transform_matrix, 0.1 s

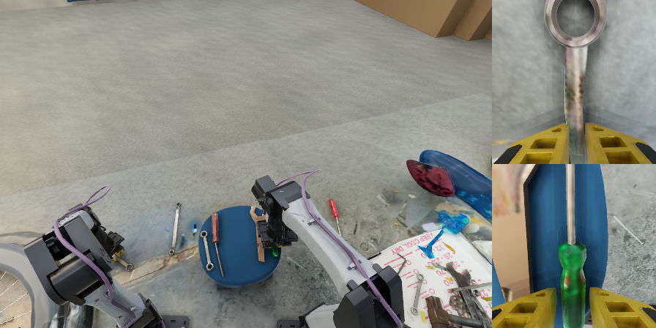R 202 -115 162, -1 0 -100, 11 -99 0, 23. L 199 417 15, -1 -2 -100, 87 -49 0, 10. Camera -88 -35 837, 67 1 -75, 3 -100 1
right matrix: 0.994 0.110 -0.006 0.202 0.110 -0.994 0.002 -0.115 -0.006 -0.003 -1.000 0.162; gripper: 0.023
left matrix: 0.490 0.871 -0.015 0.199 0.871 -0.491 -0.021 0.417 -0.026 -0.002 -1.000 0.015; gripper: 0.010

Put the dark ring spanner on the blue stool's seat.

right matrix: 0.994 0.108 -0.005 0.209 0.108 -0.994 0.005 -0.123 -0.005 -0.006 -1.000 0.200
left matrix: 0.518 0.855 -0.010 0.200 0.855 -0.518 -0.016 0.405 -0.019 0.000 -1.000 0.062; gripper: 0.000
